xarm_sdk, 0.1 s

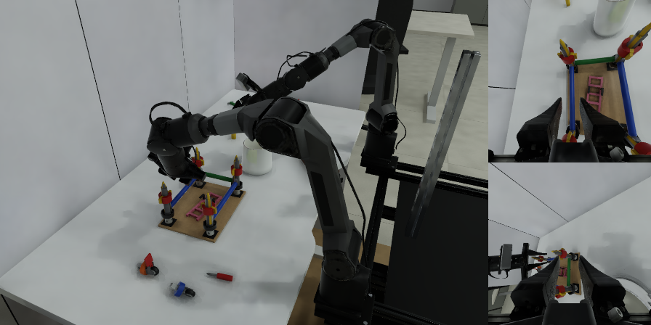R 391 -4 164, 68 53 -51, 7 -73 -68, 33. L 421 209 102, 20 -49 -85, -98 -5 -21, 31. Camera -31 842 643, 34 -77 -55, -91 -41 0
right.set_servo_cartesian([390.7, -3.8, 163.9, -127.1, -32.2, -30.0])
right.set_gripper_position(280)
left.set_servo_cartesian([421.4, 209.1, 101.9, -166.4, -29.2, -94.0])
left.set_gripper_position(265)

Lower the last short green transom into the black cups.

right.set_servo_cartesian([413.6, -27.5, 161.4, -132.6, -33.6, -27.0])
right.set_gripper_position(275)
left.set_servo_cartesian([421.2, 213.6, 107.8, -166.5, -28.7, -93.9])
left.set_gripper_position(277)
